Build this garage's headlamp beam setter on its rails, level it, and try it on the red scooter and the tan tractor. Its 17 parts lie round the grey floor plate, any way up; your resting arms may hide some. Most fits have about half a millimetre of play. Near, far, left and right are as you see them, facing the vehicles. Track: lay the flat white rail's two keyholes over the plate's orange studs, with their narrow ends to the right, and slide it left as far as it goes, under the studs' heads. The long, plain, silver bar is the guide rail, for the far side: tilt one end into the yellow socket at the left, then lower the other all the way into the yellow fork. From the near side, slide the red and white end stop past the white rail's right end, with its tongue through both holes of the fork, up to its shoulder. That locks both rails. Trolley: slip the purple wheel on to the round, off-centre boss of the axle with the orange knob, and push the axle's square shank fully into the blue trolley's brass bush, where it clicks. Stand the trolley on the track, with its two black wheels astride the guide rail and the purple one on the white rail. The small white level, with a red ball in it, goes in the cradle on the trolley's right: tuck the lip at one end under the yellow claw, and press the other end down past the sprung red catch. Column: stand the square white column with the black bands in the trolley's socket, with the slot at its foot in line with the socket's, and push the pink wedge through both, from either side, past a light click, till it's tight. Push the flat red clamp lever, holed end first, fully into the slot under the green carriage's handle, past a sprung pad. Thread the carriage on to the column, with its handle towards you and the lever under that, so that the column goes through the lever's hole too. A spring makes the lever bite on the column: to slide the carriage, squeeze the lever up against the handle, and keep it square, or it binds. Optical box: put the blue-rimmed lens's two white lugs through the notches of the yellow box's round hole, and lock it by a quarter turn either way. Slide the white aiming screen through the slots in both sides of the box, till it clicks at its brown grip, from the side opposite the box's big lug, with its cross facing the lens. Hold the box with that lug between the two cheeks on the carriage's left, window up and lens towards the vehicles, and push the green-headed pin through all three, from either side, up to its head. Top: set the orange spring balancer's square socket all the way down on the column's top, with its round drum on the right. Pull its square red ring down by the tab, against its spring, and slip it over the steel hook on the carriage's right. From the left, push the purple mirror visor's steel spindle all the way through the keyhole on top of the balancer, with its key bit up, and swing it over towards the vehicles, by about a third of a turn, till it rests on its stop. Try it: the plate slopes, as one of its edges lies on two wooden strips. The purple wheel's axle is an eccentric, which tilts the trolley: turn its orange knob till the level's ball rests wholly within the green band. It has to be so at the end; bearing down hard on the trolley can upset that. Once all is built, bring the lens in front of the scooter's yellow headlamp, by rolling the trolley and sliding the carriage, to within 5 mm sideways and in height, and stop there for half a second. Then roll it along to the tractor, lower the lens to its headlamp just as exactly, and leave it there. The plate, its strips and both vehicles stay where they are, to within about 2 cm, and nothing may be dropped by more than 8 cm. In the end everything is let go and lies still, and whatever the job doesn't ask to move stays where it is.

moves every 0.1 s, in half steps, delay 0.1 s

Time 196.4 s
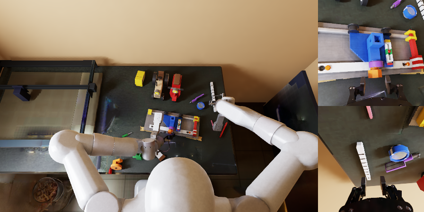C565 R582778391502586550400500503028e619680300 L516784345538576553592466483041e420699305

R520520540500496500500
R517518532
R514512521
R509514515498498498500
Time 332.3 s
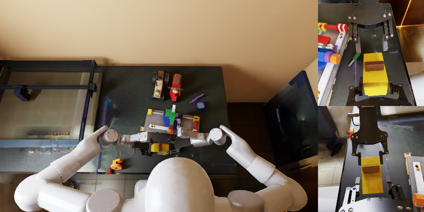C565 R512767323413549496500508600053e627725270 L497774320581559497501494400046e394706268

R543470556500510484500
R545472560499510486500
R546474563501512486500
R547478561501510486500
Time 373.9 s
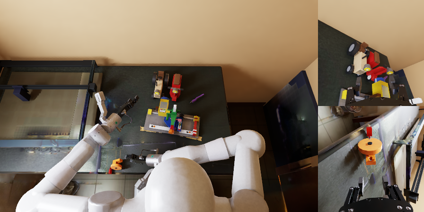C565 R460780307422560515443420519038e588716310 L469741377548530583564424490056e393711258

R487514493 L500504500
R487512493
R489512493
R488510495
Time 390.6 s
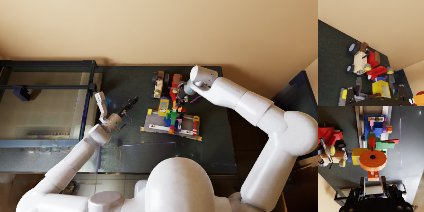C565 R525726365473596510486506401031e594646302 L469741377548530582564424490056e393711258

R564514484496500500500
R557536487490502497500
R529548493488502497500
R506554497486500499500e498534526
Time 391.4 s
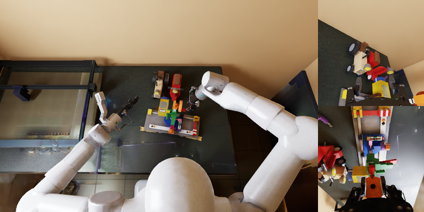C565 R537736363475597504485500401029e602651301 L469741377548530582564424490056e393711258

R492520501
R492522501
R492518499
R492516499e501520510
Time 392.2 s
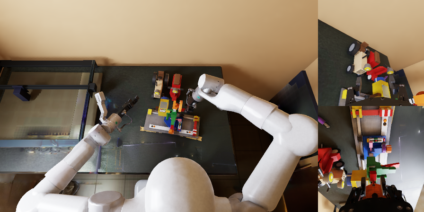C565 R535743364476597503485499401029e601655304 L469741377548530582564424490056e393711258

hold
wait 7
R496510500502502502500
R492520501
R496516498
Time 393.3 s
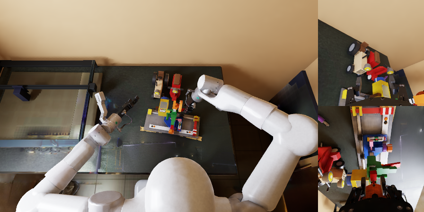C565 R534744364474597504484500401029e601656305 L469741377548530582564424490056e393711258

R496514500
R496514502
R496516500
R496514502
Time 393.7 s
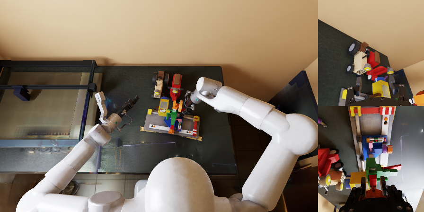C565 R534747364474597504484500401029e601658306 L469741377548530582564424490056e393711258

R496514502
R496514502
R496510502
R496506502
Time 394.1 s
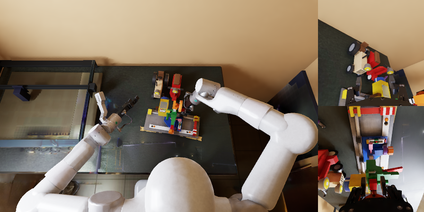C565 R533750364474597504484499401029e601659307 L469741377548530582564424490056e393711258

R498502502502500502472
R500500502502500502472
R500500500500500500483
R500500500500500500488
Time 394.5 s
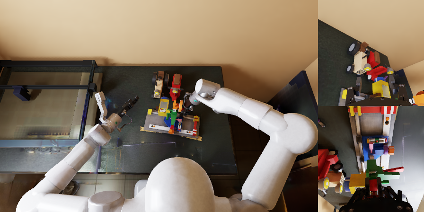C565 R533750364474596504484500401014e601660307 L469741377548530582564424490056e393711258

R500500500500500500488
R500498500500500500488
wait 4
R501518494488500501490
R499534488478502502490
R501532492484502500490
R501530490486500499490
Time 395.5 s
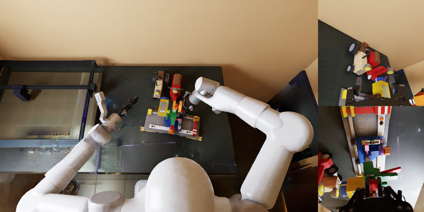C565 R532753363473596496484491402014e599661309 L469741377548530582564424490056e393711258

R501530490484500500490
R503532492484500500490
R503526494486500499490
R502522496494500497490
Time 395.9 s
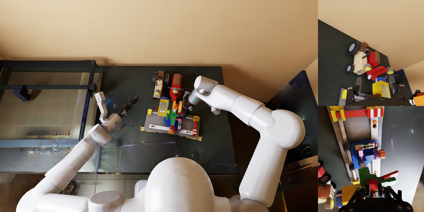C565 R532758361472595486484481403014e595665311 L469741377548530582564424490056e393711258

R502520496
R503518494
R503518494498500500490
R502516496e506518503
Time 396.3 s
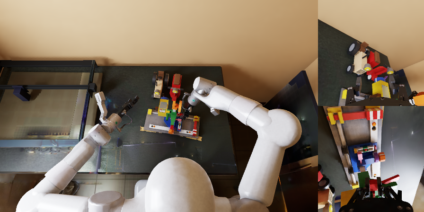C565 R532761360473595485484480403014e594666312 L469741377548530582564424490056e393711258

R502512498e506516503
R502506498
R502502500
hold
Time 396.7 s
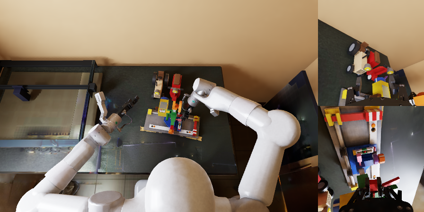C565 R532762360472595484484479404014e595668312 L469741377548530582564424490056e393711258

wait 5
R502502498
R500504498
R501504508514500497490
R502502516527500494490
R501496508518500498490
R503494512516500498490
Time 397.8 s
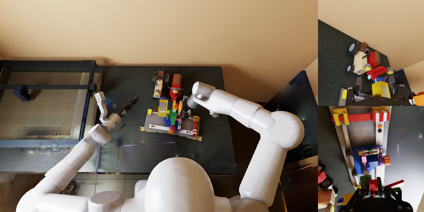C565 R532763361475597494483489402014e598668311 L469741377548530582564424490056e393711258

R504496516522500496490
R503498512522498498490
R502490504510498499490
R500484500
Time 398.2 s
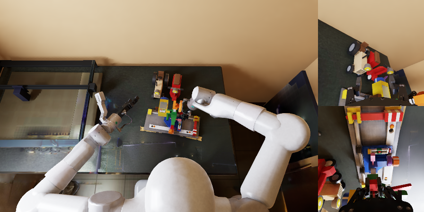C565 R533763364476597506483503401014e601667310 L469741377548530582564424490056e393711258

R500486502
R500492502
hold
hold
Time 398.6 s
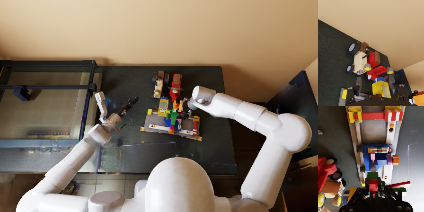C565 R533761364477597507483503401014e601666309 L469741377548530582564424490056e393711258

R500498500502500500514
R500498500502500500511
R500498500500500500509
hold
hold
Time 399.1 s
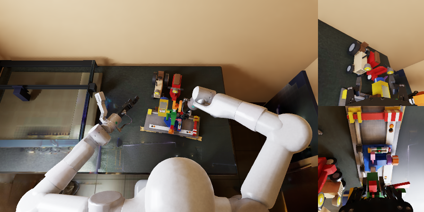C565 R533761364477597507484503401024e602666309 L469741377548530582564424490056e393711258

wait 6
R506466497
R515432495
R514448501
R506480505
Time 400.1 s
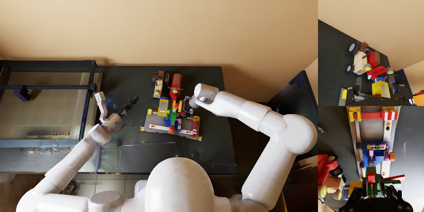C565 R534754363477597507484503401024e603662307 L469741377548530582564424490056e393711258

hold
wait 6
R506488503497510514500
R510474505493518528500
R515470511495524532500
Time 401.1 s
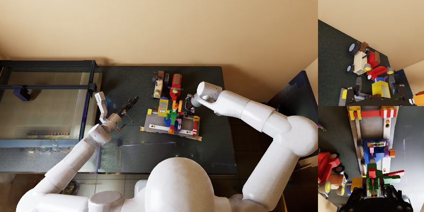C565 R535751364471596507479501402024e606662305 L469741377548530582564424490056e393711258

R515474513495526530500
R514478517493528528500
R516480522495528528500
R520484526496530524500
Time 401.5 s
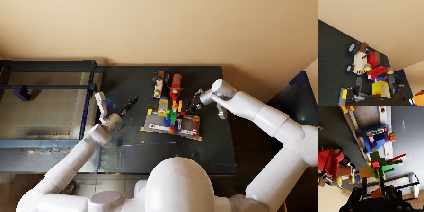C565 R537745367454588510463491408024e616667300 L469741377548530582564424490056e393711258

R521488528496534522500
R519490530496534520500
R521494530496534518500
R523496530495536514500
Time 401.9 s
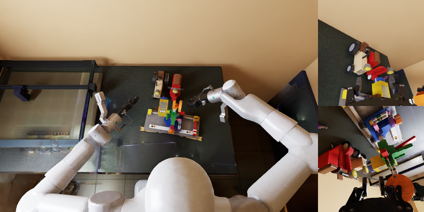C565 R541742373444581521444482419024e622671296 L469741377548530582564424490056e393711258

R523500532495536512500
R521502534497536510500
R523504536497538510500
R523506536495538508500
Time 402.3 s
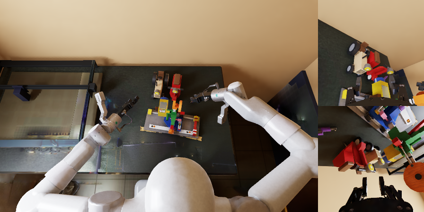C565 R546742380446577533426475438024e625675293 L469741377548530582564424490056e393711258

R523508538496538504500
R520510540496536502500
R520512540496536500500
R520516540494538497500
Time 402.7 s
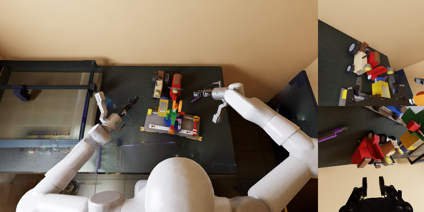C565 R551744388455577545412471461024e624677294 L469741377548530582564424490056e393711258

R518516540494538497500
R516518540496536496500e480516524
R518520540494536495500e475518528
R515526536492536495500
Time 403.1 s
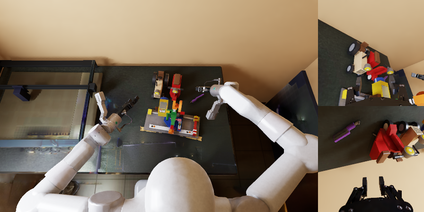C565 R556747396471580552404473488024e621678298 L469741377548530582564424490056e393711258

R517526536495536491500
R513528533495536491500
R513530533493536491500
R511532531493534491500
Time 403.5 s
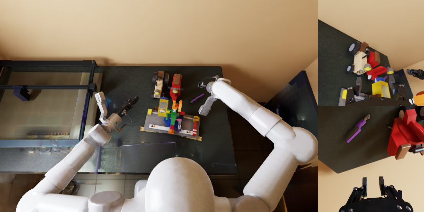C565 R561753403490584554404479516024e613680304 L469741377548530582564424490056e393711258

R509534529493534489500
R510538525493536489500
R508538521493536489500
R506542517493536489500
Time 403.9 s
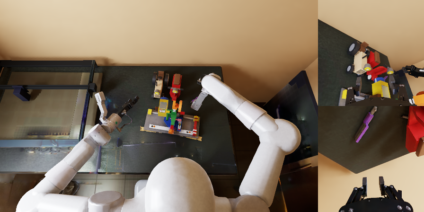C565 R564759409510586550410487541024e602683312 L469741377548530582564424490056e393711258

R505544515493534489500
R503548508493534489500
R504550504493536487500
R497558494495522491500
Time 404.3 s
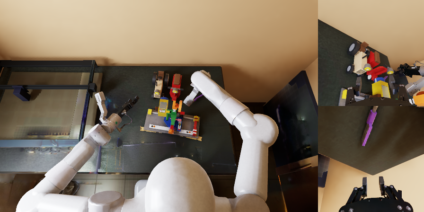C565 R567767412529587540423496564024e588689317 L469741377548530582564424490056e393711258

R491558487498508498500
R500552484
R503540488
R503526492
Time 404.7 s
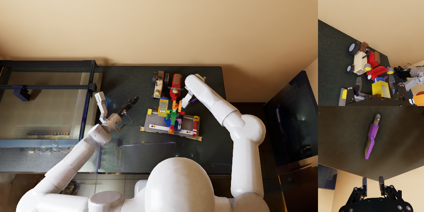C565 R566776410534587537427499569024e581694318 L469741377548530582564424490056e393711258

R503520492e496496502
R501518490e498494502
R501512492
R497510494
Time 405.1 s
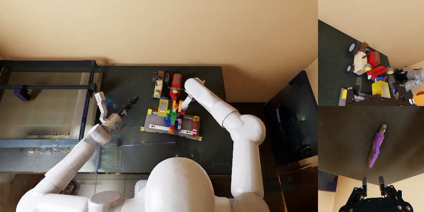C565 R566781408534587537427499569024e581695318 L469741377548530582564424490056e393711258

R501512492
R501514492
R501516492
R501510494
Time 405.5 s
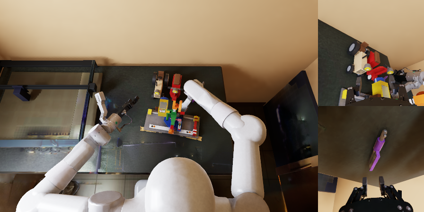C565 R566783406534587537427499569024e582695318 L469741377548530582564424490056e393711258

R502506496
hold
hold
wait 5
R505518507
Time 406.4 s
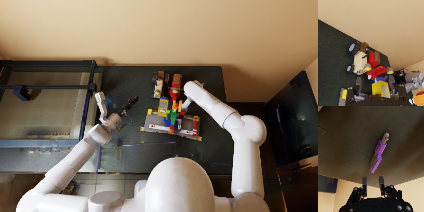C565 R566784406534587537427499569024e582696318 L469741377548530582564424490056e393711258

R511532513
R511536511
R507530509
R504520504
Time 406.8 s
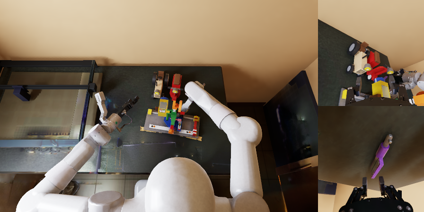C565 R568789408534587537428499569024e579699317 L469741377548530582564424490056e393711258

R504516502
R504514504
R504514504
R502514504
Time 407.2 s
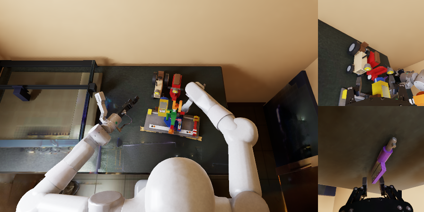C565 R570792409534587537428499569024e576702317 L469741377548530582564424490056e393711258

R502514504
R502512504
R502508502
R500506502
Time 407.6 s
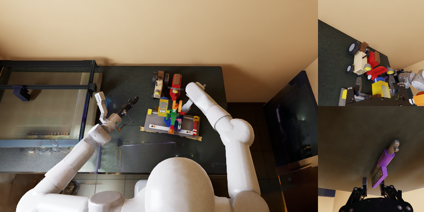C565 R570794410534587537428499569024e574704317 L469741377548530582564424490056e393711258

R500502502498500500477
R498500500498500500477
R496500500500500500487
R496502500500500500494
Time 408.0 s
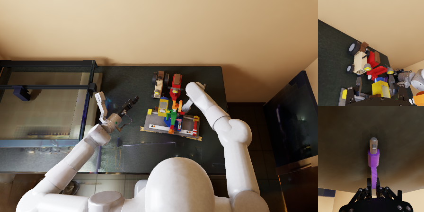C565 R571795410534587537428499569008e572705317 L469741377548530582564424490056e393711258

R498500500500500500494
R498500500500500500494
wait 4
R500464500
R498428500
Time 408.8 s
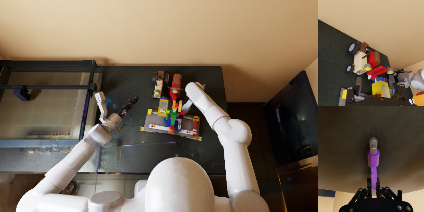C565 R570795410534587536428500569007e573704317 L469741377548530582564424490056e393711258

R503438508
R503472510
R498496502
hold
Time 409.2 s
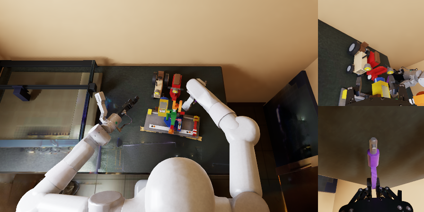C565 R571786410535586537428500569007e579699318 L469741377548530582564424490056e393711258

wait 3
R494496483497486508494 L515494487514502505471
R493494467495470516494 L531490475529506511471
R504488460496466518494 L544498462533508513480
R506484458496468518494 L542502462531508513500
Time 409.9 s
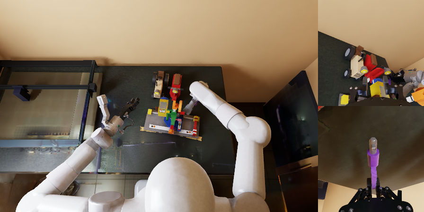C565 R568786406523590538419496558007e588695316 L473739374548520585568431478030e393712257

R501488452494466518494 L546504460531508513500
R503488452496468518494 L544506462531508515500
R503488448496468518494 L546510458531510513500
R501488446494466518494 L544510458531508513500
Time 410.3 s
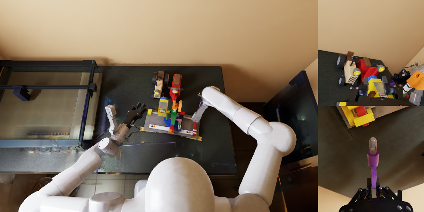C565 R566784396501592538408485537007e605689310 L482739367552505585574446458028e394716255

R501488446495466516494 L544516460529508515500
R499490446495468516494 L544516460529508517500
R497490443494468518494 L544520460531508517500e521540490
R499490442496468518494 L546522458531508517500e523542490
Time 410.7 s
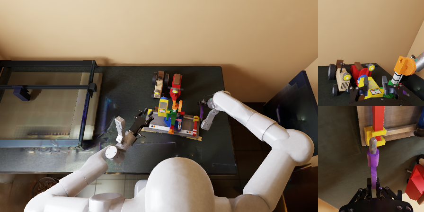C565 R564782385480592532404474513007e616687303 L491740358558491581576468443028e397722255

R501490442496468518494 L546524460529508517500
R499492442494468518494 L546524462529508517500
R497492443495468516494 L548526462529508517500
R497492443495468516494 L548528460528508519500
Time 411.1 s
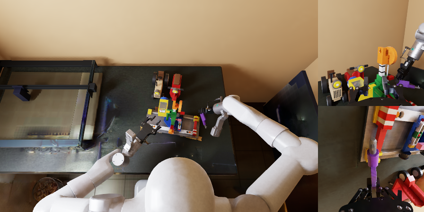C565 R562780373461589522408462491008e623686296 L501744350564481574574492434028e402729254

R497492443494468518494e520512478 L550528461528508519500
R497492443494468518494e516512481 L550530463528508519500
R495494445492468517494 L552530465528508521500
R497494447492468517494 L551530467528508521500
